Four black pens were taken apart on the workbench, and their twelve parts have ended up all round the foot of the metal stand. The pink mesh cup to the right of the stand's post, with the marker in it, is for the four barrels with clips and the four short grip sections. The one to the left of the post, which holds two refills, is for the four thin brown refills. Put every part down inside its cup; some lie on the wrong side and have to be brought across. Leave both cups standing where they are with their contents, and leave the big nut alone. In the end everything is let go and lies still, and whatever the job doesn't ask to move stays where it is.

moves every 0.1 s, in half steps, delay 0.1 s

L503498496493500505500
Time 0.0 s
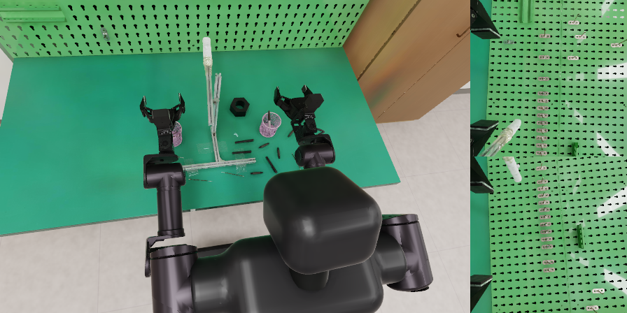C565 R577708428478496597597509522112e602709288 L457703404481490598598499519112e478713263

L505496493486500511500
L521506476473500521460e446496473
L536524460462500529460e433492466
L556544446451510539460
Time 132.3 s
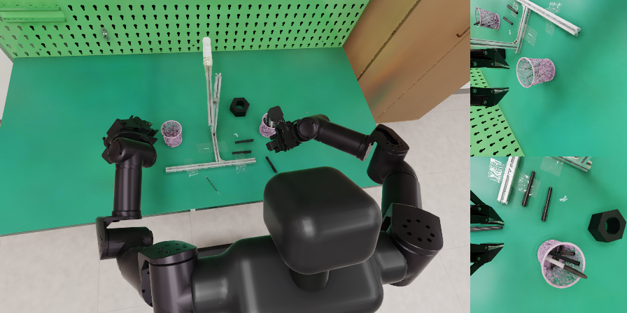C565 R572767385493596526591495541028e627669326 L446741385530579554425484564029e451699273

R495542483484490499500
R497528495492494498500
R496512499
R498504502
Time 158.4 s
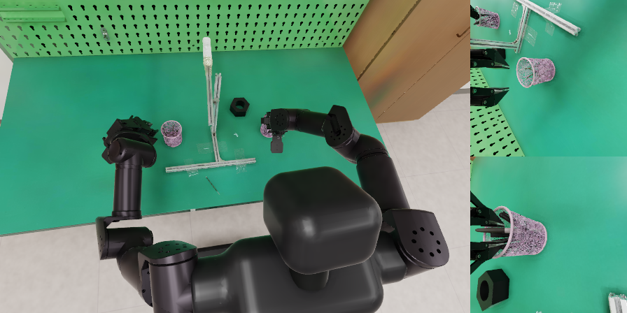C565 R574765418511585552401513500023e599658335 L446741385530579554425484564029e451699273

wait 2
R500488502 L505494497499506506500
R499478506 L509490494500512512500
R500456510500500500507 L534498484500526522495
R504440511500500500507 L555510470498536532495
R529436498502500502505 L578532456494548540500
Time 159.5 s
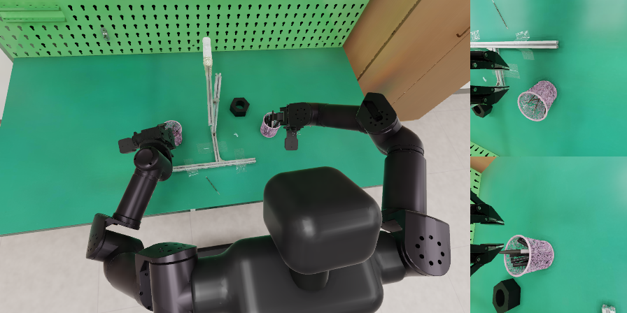C565 R586749414512585552401514499030e618643335 L468749373518591536481467592025e446698269

R563454472 L587554452485568534500
R534462484 L583558453484568531500
R515470495 L582560455482568527500
R502484498 L579560459481566523500
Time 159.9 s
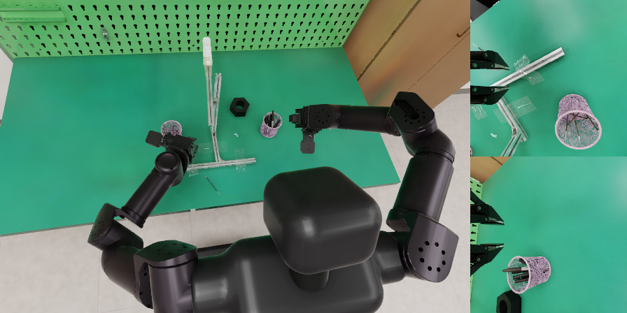C565 R597741408511585552401513500030e632635331 L488762362508598517541481589025e448696274

R500494500 L577560460482564519500
L561554469485554513500
L545548476486542509500
L522532490491528506500e519484538
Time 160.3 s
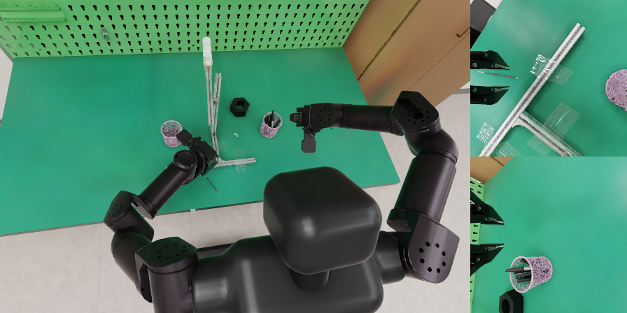C565 R597740409511584552401513500030e632634331 L500772355503600504572495569025e453695282

L511520498495518505500e510482533
L498510502497508504500
hold
hold
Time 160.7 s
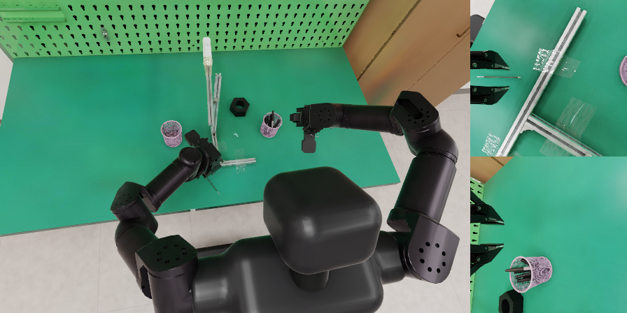C565 R597741408511584552401513500030e632634331 L502776354500600500579500561025e456693287

hold
hold
L500510500
L500522500
L498540498
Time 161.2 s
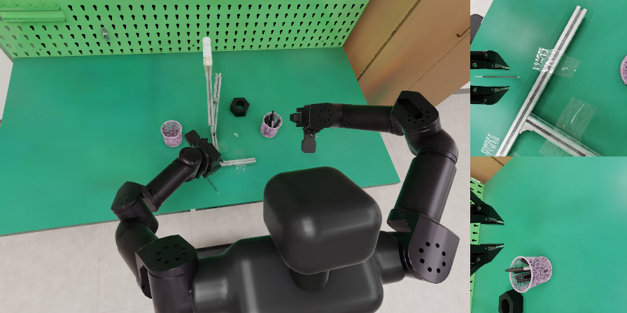C565 R597741408511584552401513500030e632634331 L502778354501600500579499561025e457694288

L498552498
L499548496
L499540496
L499528496
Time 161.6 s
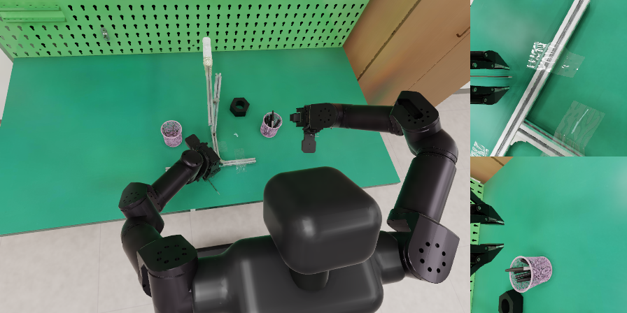C565 R597741408511584552401513500030e632634331 L502786354501600500579499561025e460695289

L499518496
L498512498
L500510498
L500506498500498502475
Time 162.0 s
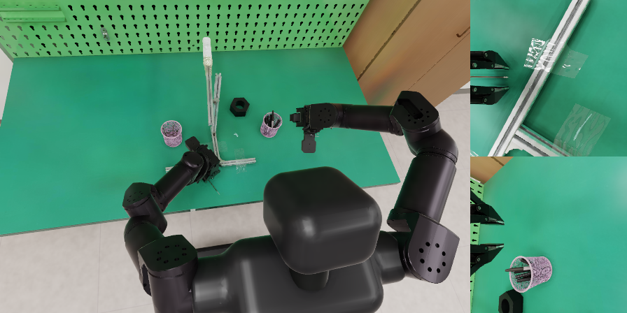C565 R597741408511584552401513500030e632634331 L502790354501600500579499561025e462695289

L498504498500498502475
L499504496500500500485
L497504495
L497504495
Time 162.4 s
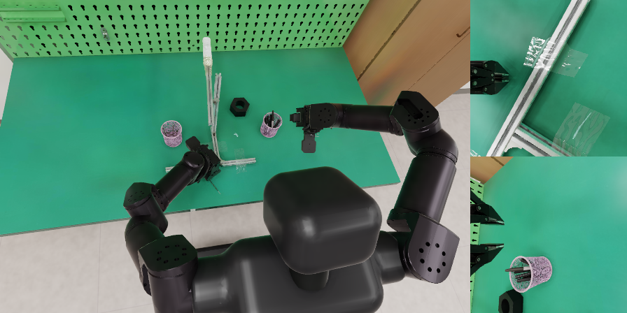C565 R597741408511584552401513500030e632634331 L503790354501600501579499562002e462695289

L497504495
L497504495
L497502495
L497502495
L496504497
L496502497
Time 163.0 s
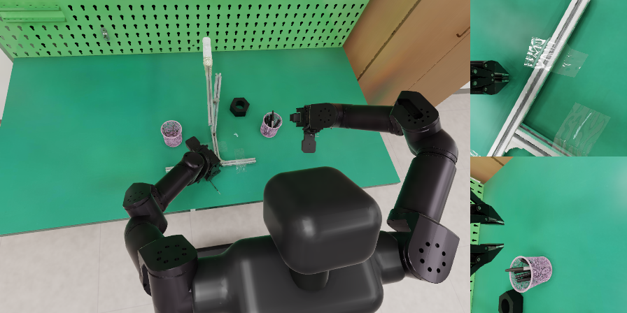C565 R597741408511585552401513500030e632634331 L502790354501600501579499561002e461695288

L498502498
L498502498
L496502497
L496502497
L498502498
L498502498
L496502497
L496502497
L496488499502500502499
L496474499
L485448524517502507499
L471426545530502514499
L451410562539502518499
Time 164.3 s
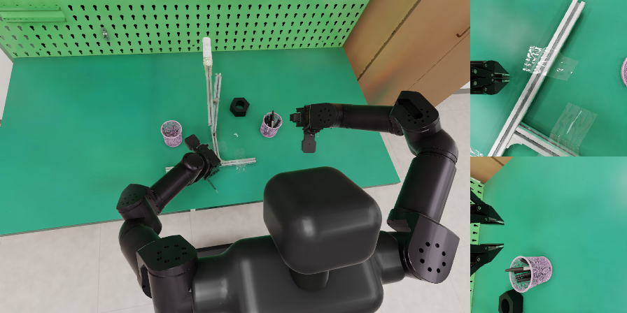C565 R597741408511585552401513500030e632634331 L498782357493599511579500561002e456694286

L440400576545504521499
L431400582546504525499
L430400584548504528499
L429406582547504530499
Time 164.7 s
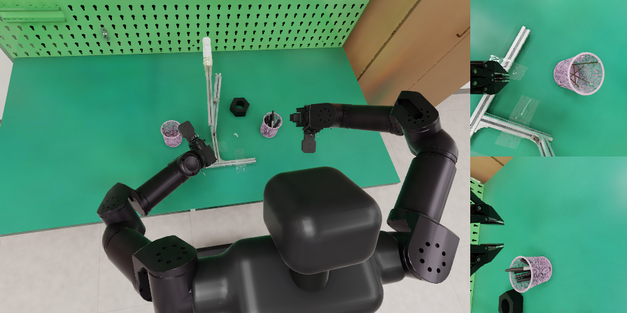C565 R597741408511585552401513500030e632634331 L483762373475587543582496557002e447690284

L429408582547502530499
L429414580543500531499
L430420578541500530499
L432430574537500528499e505500505
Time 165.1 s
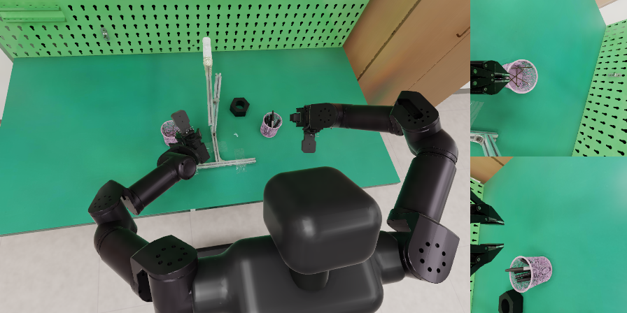C565 R597741408511585552401513500030e632634331 L468745390458560568583497555002e444687284

L436440567534498525499e511506506
L446456557529496520499
L451466552527496520499
L464490540523498519499
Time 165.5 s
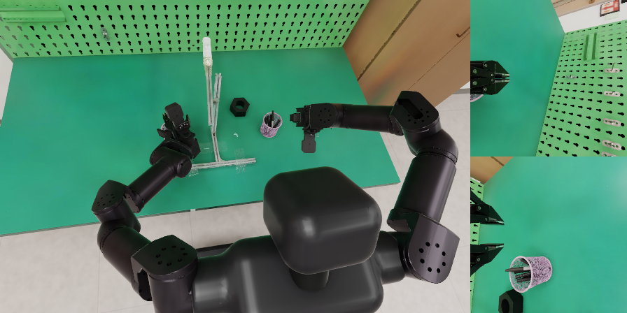C565 R597741408511585552401513500030e632634331 L456736400449538577583499556002e447688285

L477514526519498516499
L498558502511498508499
L513588486
L518594481
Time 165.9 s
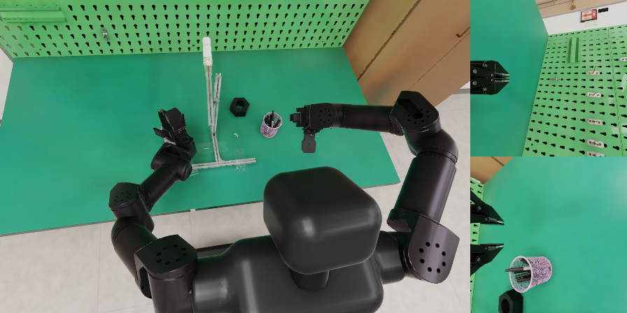C565 R597741408511585552401513500030e632634331 L453745403445524580582500557002e457694287

L514582482
L511564486
L510550490
L507530497
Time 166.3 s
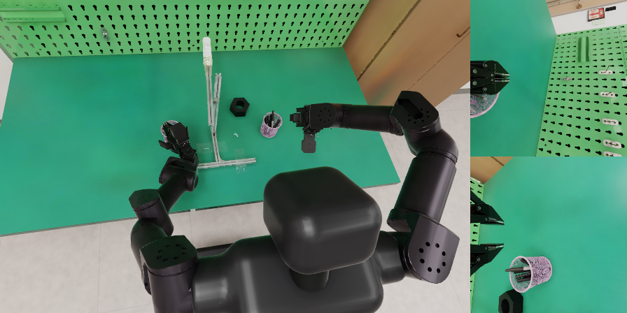C565 R597741408511585552401513500030e632634331 L455759400445524580583501556002e468699288

L502518498
L500504502500498500515
L502498502500498500515
L503494505502500498512
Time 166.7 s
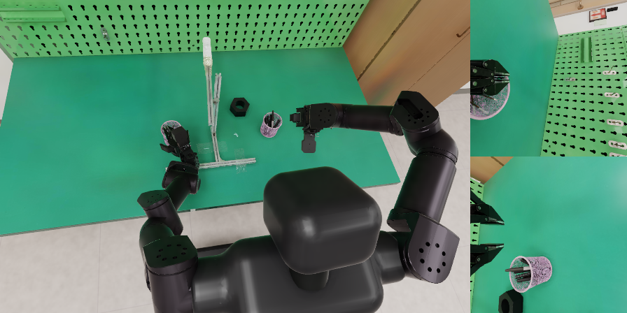C565 R597741408511585552401513500030e632634331 L455762399444525579582502557008e473700288

L503492507
L501494504
L501494504
L501496504
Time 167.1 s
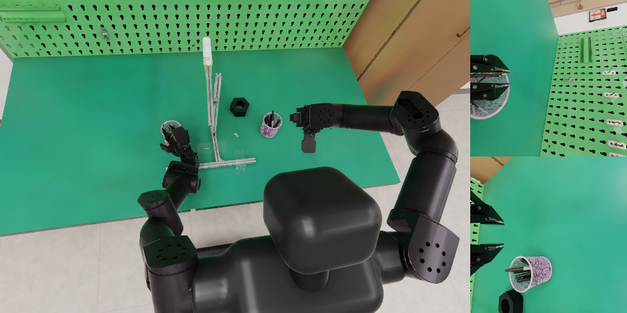C565 R597741408511585552401513500030e632634331 L455762400444524580582501557016e473700288

L501496504
hold
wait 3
L498486502
L497472504
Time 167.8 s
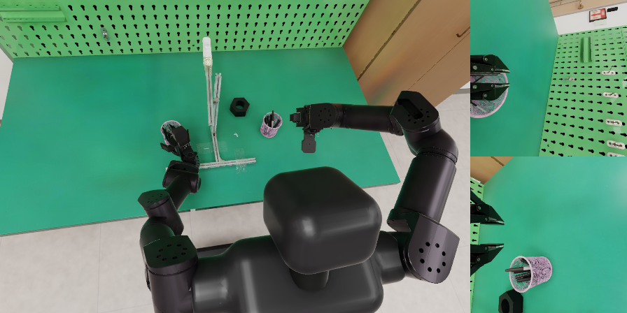C565 R597741408511585552401513500030e632634331 L456761400444524579582500557016e470699288

L483454495500502500540
L474442485500502500540
L446440455500500502533
L432444430500502502514
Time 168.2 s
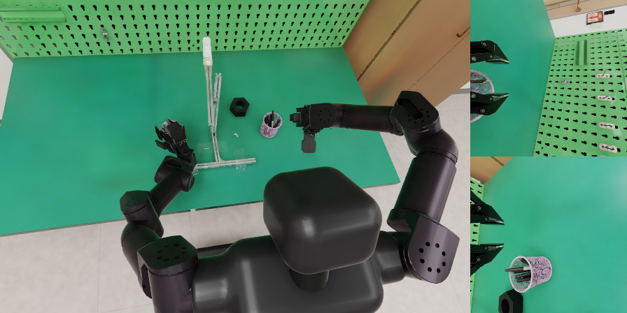C565 R597741408511585552401513500030e632634331 L450749397444524579582500558055e455695282

L431456425498502502505
L444464434
L473470460
L486476479
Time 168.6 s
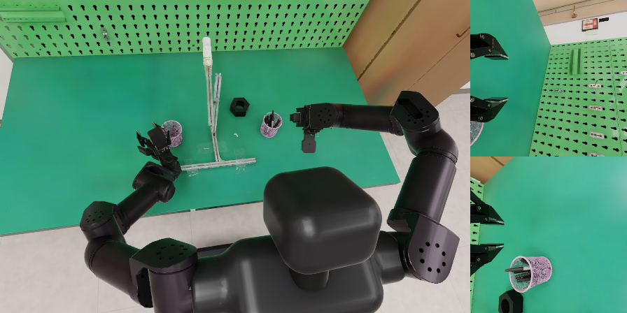C565 R597741408511585552401513500030e632634331 L437740384444524579582501557059e438689272

L499488494e493498486
L498496498e500504490
L501504496
L502504498
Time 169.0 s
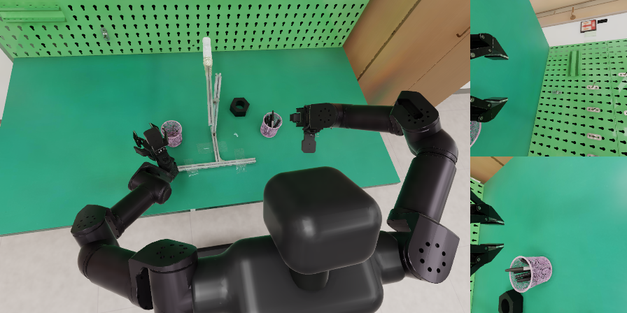C565 R597741408511585552401513500030e632634331 L437739383444524579582501557059e436688270

hold
hold
hold
hold
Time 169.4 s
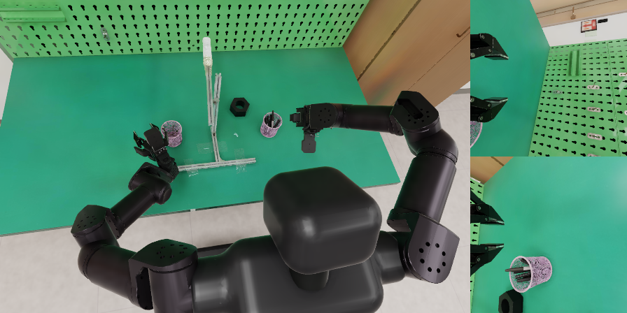C565 R597741408511585552401513500030e632634331 L437739383444524579582501557059e436688270

hold
hold
hold
hold
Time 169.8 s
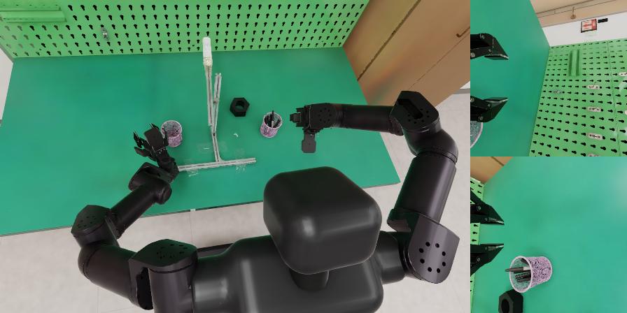C565 R597741408511585552401513500030e632634331 L437739383445524580582501557059e436688270

hold
hold
hold
hold
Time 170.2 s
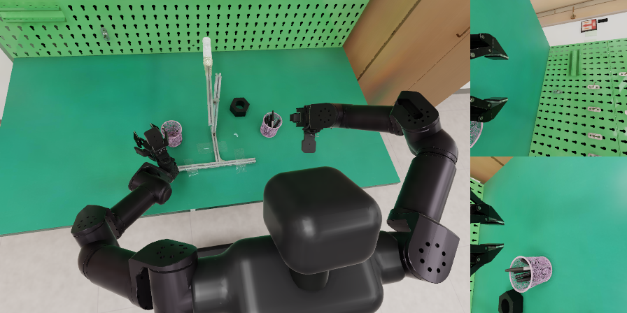C565 R597741408511585552401513500030e632634331 L437739383445524580582501557059e436688270

done
